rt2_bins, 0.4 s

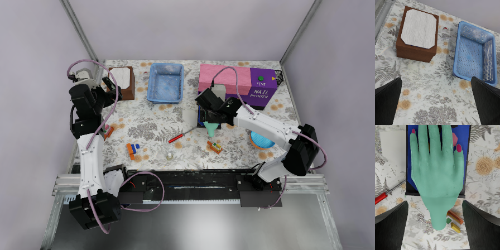R 262 -90 165, 64 -2 -77, -3 -100 0, 69. L 315 345 277, 96 7 -28, 16 -94 32, 92. Camera -193 41 940, 47 -2 -88, -1 -100 2

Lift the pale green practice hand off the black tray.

0 130 126 94 127 128 132 0 128 128 128 128 128 128 0
